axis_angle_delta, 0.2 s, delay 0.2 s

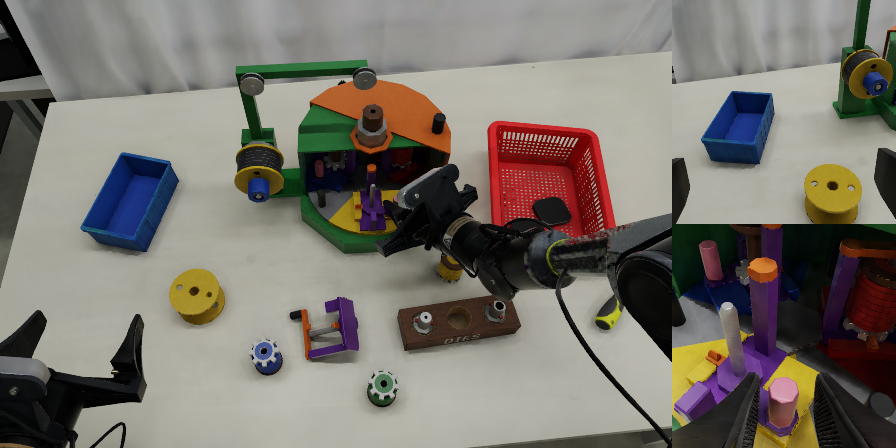R 406 -78 80, 73 47 -50, 55 -84 0, 28. L 176 286 200, 96 -4 -27, -5 -100 -3, 99. Camera -6 8 716, 51 1 -86, -1 -100 -2

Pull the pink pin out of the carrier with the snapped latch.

right position: 0.0 0.0 0.1; rotation: 0.46 -0.19 -0.87 0.2; gripper: 0.4
left rotation: -0.63 -0.77 -0.05 0.1
